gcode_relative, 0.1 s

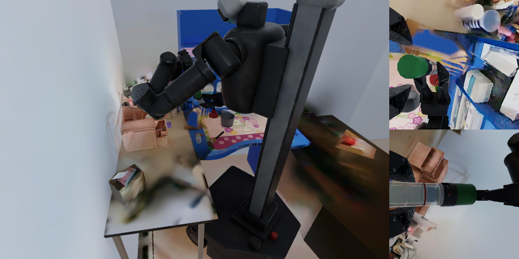R 341 -76 159, 43 90 12, 77 -43 47, 38. L 318 -13 260, 21 -53 -82, -61 -73 32, 63. Camera -418 845 795, 54 -61 -58, -75 -66 0

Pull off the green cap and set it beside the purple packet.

T1 G91 G1 X0.0 Y0.0 Z0.0 A0.0 B0.0 C0.0 S0.0
T2 G91 G1 X1.0 Y-4.3 Z-5.8 A0.0 B0.0 C0.0 S62.5
